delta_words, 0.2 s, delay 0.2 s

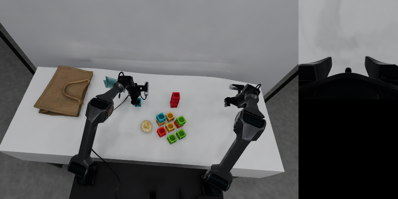R 522 970 528, 2 99 17, -99 0 11, 69. L -50 1024 599, 29 95 6, 2 -7 100, 69. Camera 1101, 1 86 50, 100 -2 0

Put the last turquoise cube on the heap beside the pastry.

R right 0 open 1 L left 9 down 6 away 7 tipnear 1 open 1
